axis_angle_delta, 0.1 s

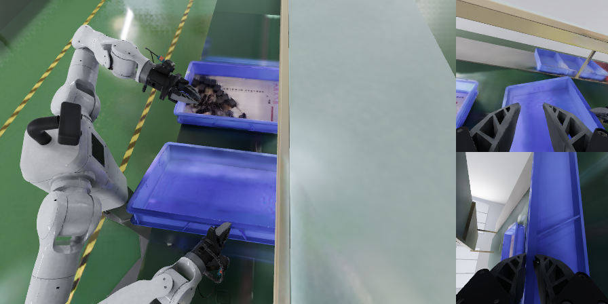R 405 -310 237, 76 52 -39, -16 -43 -89, 11. L 407 73 448, 75 -54 -38, -48 -84 24, 27. Camera 355 -491 1038, 14 49 -86, 96 -28 0

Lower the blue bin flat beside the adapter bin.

right position: -0.3 -1.2 -1.6; rotation: -0.20 0.66 -0.73 1.0; gripper: 0.0
left position: 0.3 1.2 -0.2; rotation: -0.95 0.30 -0.03 0.9; gripper: 2.8
